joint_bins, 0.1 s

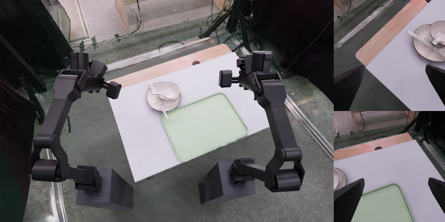R joints 0 70 74 -45 -1 0, 351 -305 296, 76 2 -65, 1 -100 -1, 86. L joints -7 83 80 -49 13 18, 372 224 248, 57 -30 -77, -49 -87 -2, 86. Camera -145 6 939, 47 -3 -88, -6 -100 0

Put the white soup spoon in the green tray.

128 128 128 128 128 128 255 122 141 139 120 132 142 254
